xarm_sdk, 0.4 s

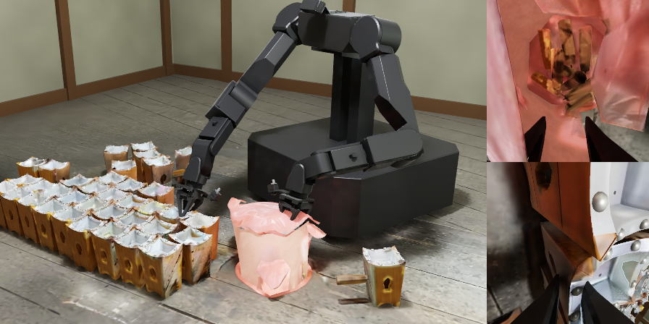R 593 -17 119, 51 19 -84, 77 34 54, 20. L 389 273 144, 32 4 -95, -90 -29 -31, 42. Camera 1383 1485 916, -53 -78 -34, -83 56 0
right.set_servo_cartesian([592.7, -16.8, 118.9, 147.2, 1.5, 113.1])
right.set_gripper_position(172)
left.set_servo_cartesian([389.3, 273.0, 143.9, -161.7, -3.3, -73.0])
left.set_gripper_position(353)

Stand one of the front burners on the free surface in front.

right.set_servo_cartesian([551.8, -22.6, 124.1, 158.6, 0.5, 112.9])
right.set_gripper_position(0)
left.set_servo_cartesian([418.1, 266.4, 125.2, -167.4, -1.5, -73.6])
left.set_gripper_position(355)
